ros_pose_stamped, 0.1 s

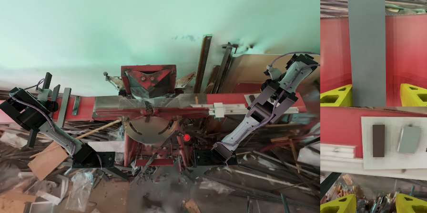R 290 -585 160, 16 3 -99, 12 -99 -1, 36. L 307 603 18, 40 -1 -92, 0 -100 1, 42. Camera -183 -44 919, 47 1 -88, -2 -100 -2
right_pose: {position: {x: 0.2897, y: -0.5852, z: 0.1596}, orientation: {x: -0.995, y: -0.058, z: -0.082, w: 0.008}}
right_gripper: {position: 0.0359}
left_pose: {position: {x: 0.3070, y: 0.6026, z: 0.0178}, orientation: {x: 0.979, y: 0.000, z: 0.203, w: 0.006}}
left_gripper: {position: 0.0416}

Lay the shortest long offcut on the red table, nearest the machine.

right_pose: {position: {x: 0.2897, y: -0.5851, z: 0.1596}, orientation: {x: -0.995, y: -0.058, z: -0.081, w: 0.008}}
right_gripper: {position: 0.0367}
left_pose: {position: {x: 0.3075, y: 0.6027, z: 0.0185}, orientation: {x: 0.978, y: 0.001, z: 0.207, w: 0.008}}
left_gripper: {position: 0.0425}
